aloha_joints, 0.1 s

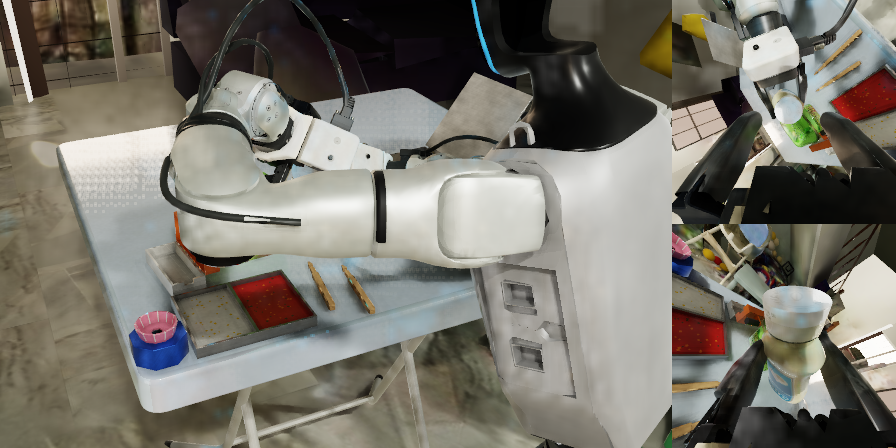R joints -31 -38 32 -27 -13 34 2, 353 -54 139, 89 43 -14, 37 -52 77, 54. L joints -92 63 -64 1 1 -32 -44, 306 5 200, 24 -70 -68, -11 67 -73, 61. Camera -261 594 571, 58 -66 -48, -75 -66 0
[-1.599, 1.108, -1.118, 0.014, 0.023, -0.554, -0.760, 0.78, -0.539, -0.656, 0.550, -0.478, -0.223, 0.591, 0.028, 0.69]

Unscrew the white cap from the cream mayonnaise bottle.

[-1.616, 1.095, -1.122, 0.040, 0.063, -0.603, -0.754, 0.79, -0.539, -0.656, 0.550, -0.478, -0.223, 0.591, 0.028, 0.18]
